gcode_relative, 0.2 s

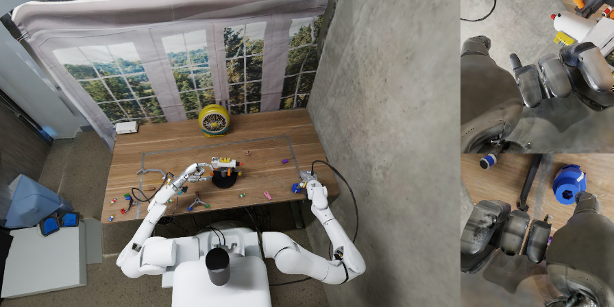R 427 -485 92, -1 -2 -100, -90 44 0, 47, tips -42 -137 240, -39 -195 240, -11 -149 138, 8 -150 135, 27 -154 126. L 427 33 289, -27 -96 -8, 96 -27 7, 34, tips -54 145 233, -53 188 233, -27 152 133, -6 155 129, 17 164 122. Camera -182 -35 1406, 55 -3 -84, -7 -100 -1

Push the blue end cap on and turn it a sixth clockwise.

T1 G91 G1 X-0.8 Y0.0 Z-15.3 A0.0 B0.5 C-0.4 S49.7
T2 G91 G1 X0.0 Y0.0 Z0.0 A0.0 B0.0 C0.0 S37.2
T2 M100 (index) -0.4 0.9 0.2
